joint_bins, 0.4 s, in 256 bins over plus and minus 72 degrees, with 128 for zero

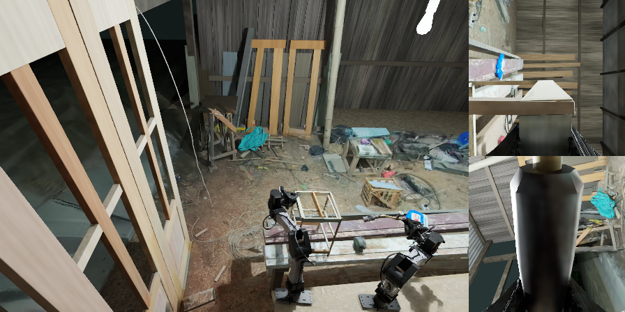R joints -54 68 43 29 -62 105, 311 -403 321, 99 13 2, -1 20 -98, 27. L joints 19 96 76 19 81 -89, 430 201 355, 46 -89 0, 0 0 100, 26. Camera -672 513 1453, 80 6 -59, 7 -100 0

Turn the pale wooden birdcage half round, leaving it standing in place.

128 128 128 128 128 128 0 131 114 130 111 115 127 0
